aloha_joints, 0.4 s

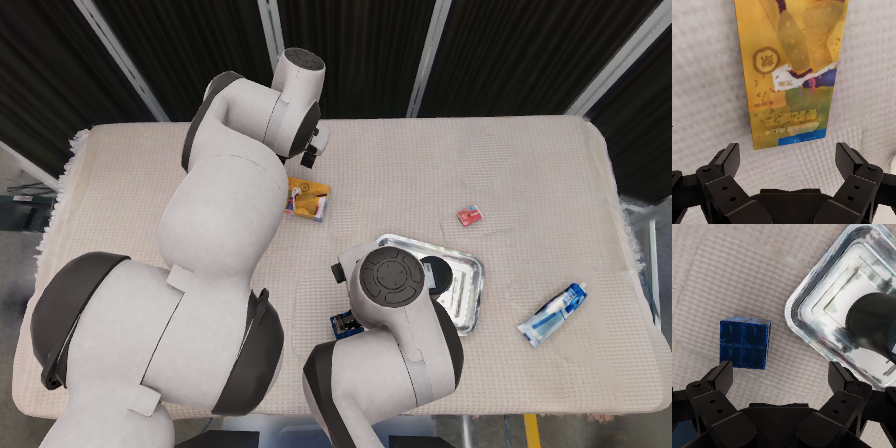R joints 8 -16 18 -163 7 148 -50, 332 -102 131, 2 -1 -100, 42 -91 2, 85. L joints -34 49 25 -81 -4 113 48, 654 123 64, -17 30 -94, -94 23 25, 84. Camera 229 -46 854, 36 2 -93, 2 -100 -1
[-0.594, 0.863, 0.434, -1.412, -0.078, 1.972, 0.836, 0.99, 0.144, -0.278, 0.316, -2.837, 0.124, 2.582, -0.871, 1.00]

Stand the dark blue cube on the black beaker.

[-0.593, 0.863, 0.434, -1.412, -0.078, 1.972, 0.836, 1.00, 0.155, -0.095, 0.414, -2.823, 0.101, 2.734, -0.640, 1.00]
